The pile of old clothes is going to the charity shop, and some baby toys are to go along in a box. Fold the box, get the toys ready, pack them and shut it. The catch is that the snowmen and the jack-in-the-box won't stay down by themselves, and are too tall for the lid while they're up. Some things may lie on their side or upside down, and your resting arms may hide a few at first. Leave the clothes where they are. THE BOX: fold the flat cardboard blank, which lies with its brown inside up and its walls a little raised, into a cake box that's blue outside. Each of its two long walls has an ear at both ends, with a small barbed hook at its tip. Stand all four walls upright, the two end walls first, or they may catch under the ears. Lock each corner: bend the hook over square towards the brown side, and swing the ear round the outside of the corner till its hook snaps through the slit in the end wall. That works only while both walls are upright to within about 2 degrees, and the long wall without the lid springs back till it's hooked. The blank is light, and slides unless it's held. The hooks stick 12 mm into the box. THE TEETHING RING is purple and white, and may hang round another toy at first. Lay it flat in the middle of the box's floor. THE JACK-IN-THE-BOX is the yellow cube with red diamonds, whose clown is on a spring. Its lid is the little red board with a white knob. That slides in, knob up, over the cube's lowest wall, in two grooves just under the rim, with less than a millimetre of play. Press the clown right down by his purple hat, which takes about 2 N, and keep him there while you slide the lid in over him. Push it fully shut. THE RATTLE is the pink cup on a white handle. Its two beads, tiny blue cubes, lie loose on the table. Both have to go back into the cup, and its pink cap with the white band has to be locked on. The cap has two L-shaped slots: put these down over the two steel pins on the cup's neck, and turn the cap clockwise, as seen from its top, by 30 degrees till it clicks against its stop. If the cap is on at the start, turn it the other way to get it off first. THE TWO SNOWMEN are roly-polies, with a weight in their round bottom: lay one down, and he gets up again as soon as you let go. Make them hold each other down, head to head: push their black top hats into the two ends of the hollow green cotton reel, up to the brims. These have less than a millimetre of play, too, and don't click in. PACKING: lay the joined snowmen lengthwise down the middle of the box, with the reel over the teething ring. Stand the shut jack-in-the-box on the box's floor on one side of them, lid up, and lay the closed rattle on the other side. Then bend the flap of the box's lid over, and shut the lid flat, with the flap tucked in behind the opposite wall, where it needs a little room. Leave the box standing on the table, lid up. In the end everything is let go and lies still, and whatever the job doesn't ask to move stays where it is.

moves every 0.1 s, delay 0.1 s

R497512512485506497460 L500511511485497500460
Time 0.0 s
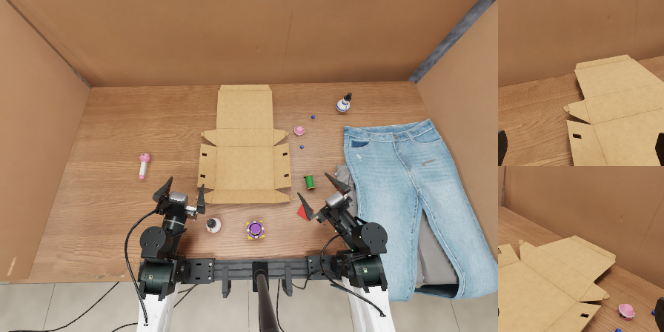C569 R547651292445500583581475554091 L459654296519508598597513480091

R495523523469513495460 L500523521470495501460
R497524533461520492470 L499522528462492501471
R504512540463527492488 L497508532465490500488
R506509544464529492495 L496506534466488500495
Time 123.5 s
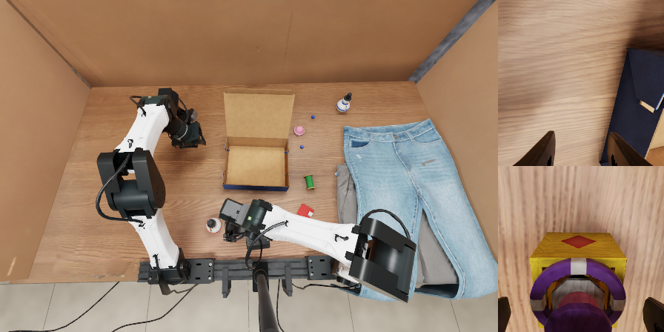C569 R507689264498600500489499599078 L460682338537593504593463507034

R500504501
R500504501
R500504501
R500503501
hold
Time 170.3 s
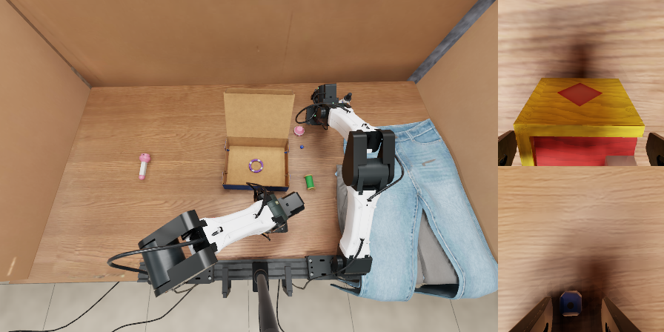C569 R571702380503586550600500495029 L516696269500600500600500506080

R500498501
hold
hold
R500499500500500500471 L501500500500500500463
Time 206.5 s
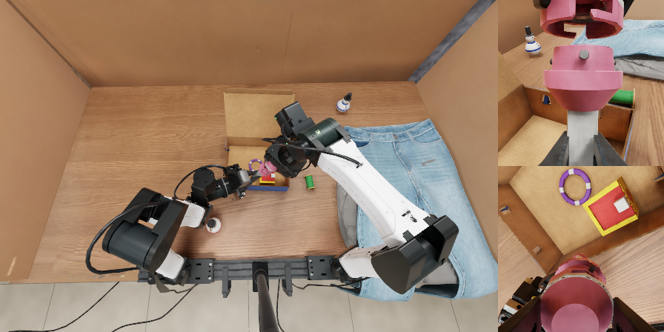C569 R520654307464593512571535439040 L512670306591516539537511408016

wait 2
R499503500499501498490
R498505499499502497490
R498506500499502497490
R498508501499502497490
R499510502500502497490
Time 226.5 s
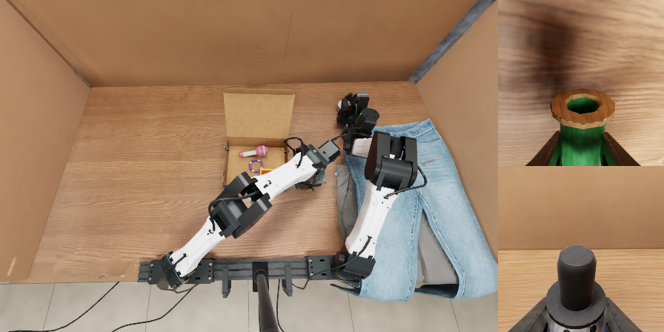C569 R602688389501523597600502499030 L557698306521598500597479512025

R476457447494493501490 L487429506532527500490
R472455441495492501490 L482425506540534502490
R469456438495490502490 L477436506543537505490
R466462437494489502490 L472450506543538508490
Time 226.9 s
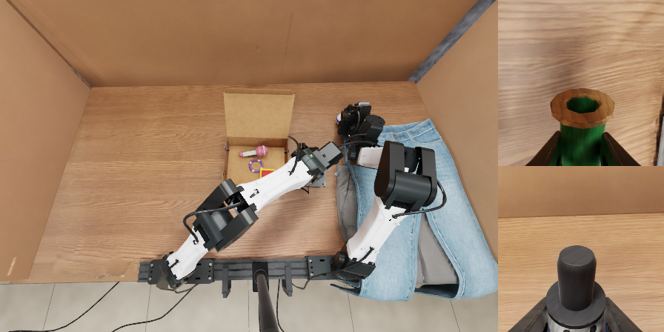C569 R596683368498540592600505500030 L554682306528593524595478477025

R462466438493487503490 L467464505543537511490
R458469438492487504490 L466470504544537513490
R453470440489485505490 L467471502544537513490
R450471442487484505490 L468472501544537514490
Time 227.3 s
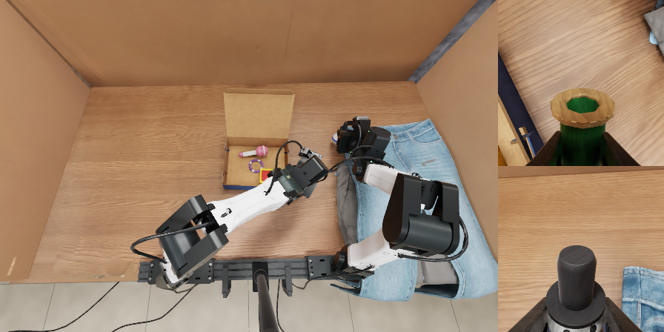C569 R585680345489558581599511506030 L546677307538578549579499439025

R449472445487484506490 L469475500544537514490
R448474446487485507490 L469479500544537515490
R447478445485485508490 L468482500543537515490
R447479445484486509490 L469484500542537515490
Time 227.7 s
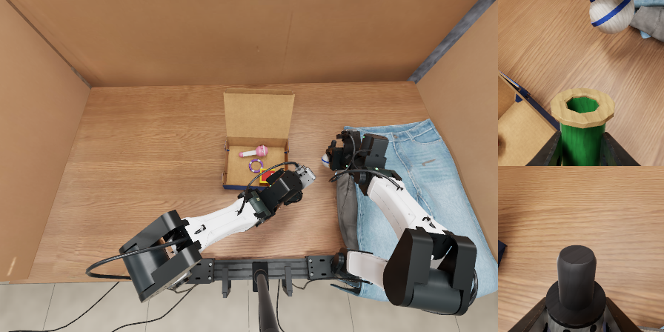C569 R570677323476577559597520515030 L537673306554556562552536422025

R448476449485487509490 L473484496542538515490
R449471454487488511490 L478484492543540514490
R449469456487490512490 L480484490543541513490
R448471453485491512490 L481484488543542512490
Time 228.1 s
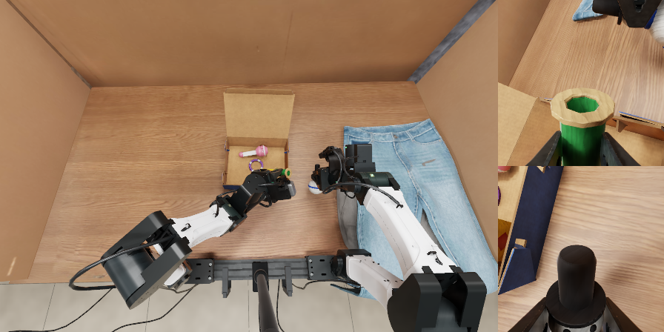C569 R555675302466588532594529521030 L527672308571538560521570432025

R445473452483491513490 L482482485543543511490
R443474453482492514490 L484483482543544511490
R437473461476492515490 L485484480541543510490
R431472467469491516490 L486483479540542508490
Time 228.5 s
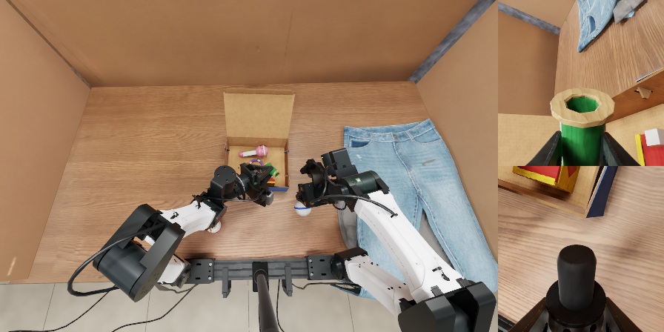C569 R539672284459591505589538525030 L519668308587526543492592461025

R434475485470492516490 L491485480533535506490
R441478495473494515490 L496482485528529503490
R458481505483498513490 L501480491520519499490
R471482509490500511490 L501482496515512498490
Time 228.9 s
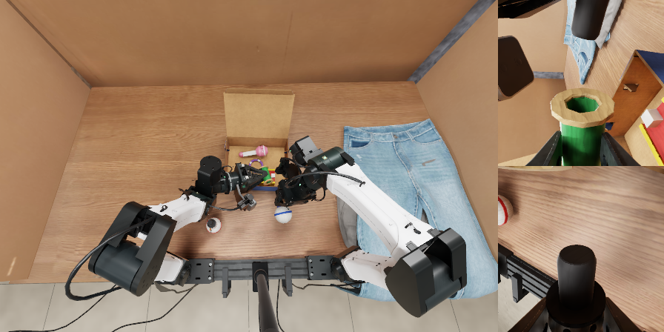C569 R523669283454586477584550520030 L516667304594524522479597487025

R483484505494501509490 L502486498509507498490
R487486500496501509490 L501487501507504498490
R489487497496500508490 L500488503505502498490
R489487497496500508490 L500488503504502498490
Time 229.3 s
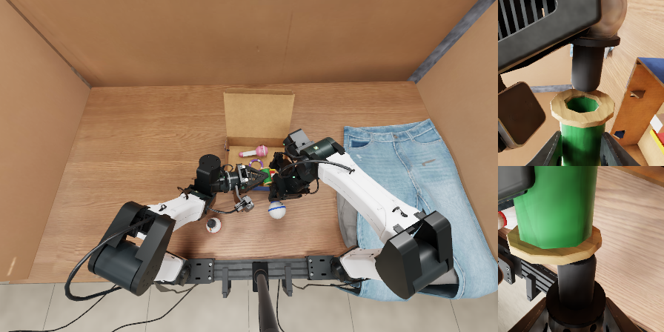C569 R521668285453585475583552519030 L517666302596522519479597493025

R490488497497500508490 L500490503504501498490
R490488497497500508490 L500492502503501499490
R491489497497500507490 L499495501
R493491498498500505490 L499496501
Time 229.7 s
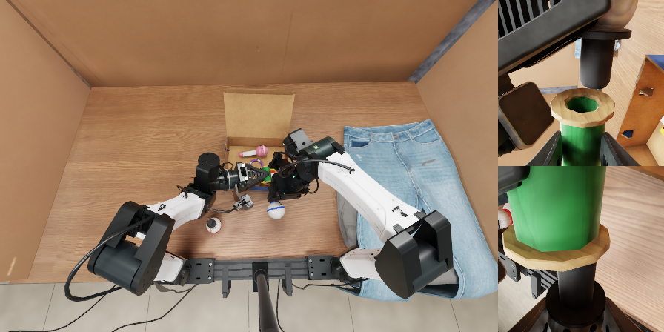C569 R520666284450582474581555517030 L517664303596520518480598496025

R495494499499500503490 L500497500
R498498499 L500498500
L500498500
L500498500
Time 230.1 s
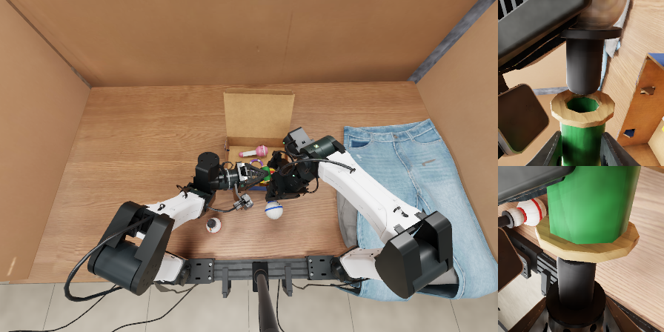C569 R519665284447580473580558517030 L517664303596521518480598496025

L500498500
hold
hold
hold
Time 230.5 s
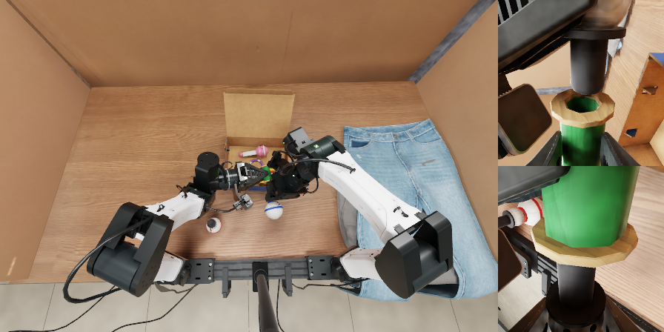C569 R519665284447580473580558517030 L517664303596520518480598496025

hold
R501500503
R502499506499500500490
R501499508
R501500511
R500500510
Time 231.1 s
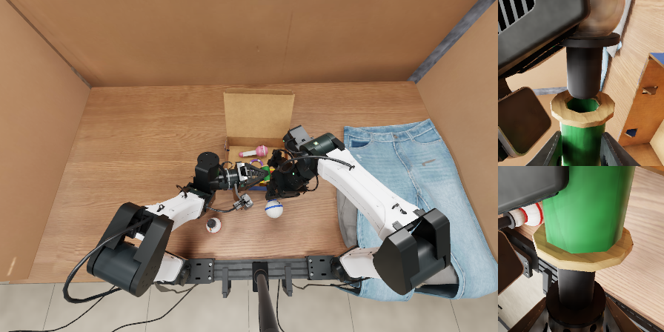C569 R519664286448580472580558516030 L517664303596520518480598496025

R499500509
R500501506
R500501504
R500500504
